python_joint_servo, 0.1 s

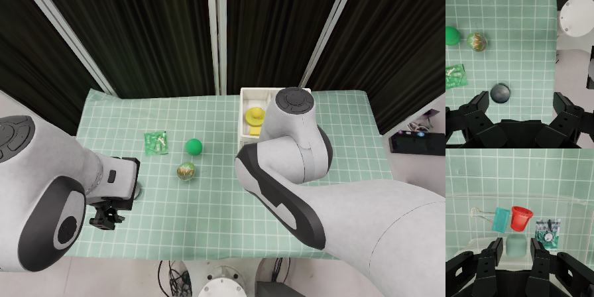R joints 17 4 -1 -134 0 138 150, 488 -111 167, 0 0 -100, -2 100 0, 38. L joints 0 -40 0 -153 -1 113 46, 333 248 304, -1 -2 -100, -100 0 1, 85. Camera 233 5 869, 38 3 -92, 4 -100 -1
right.servo_j([0.299, 0.070, -0.022, -2.346, -0.004, 2.410, 2.621])
right.gripper.move(0.038)
left.servo_j([0.000, -0.691, 0.005, -2.676, -0.016, 1.979, 0.797])
left.gripper.move(0.085)

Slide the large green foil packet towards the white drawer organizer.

right.servo_j([0.299, 0.075, -0.021, -2.337, -0.001, 2.403, 2.620])
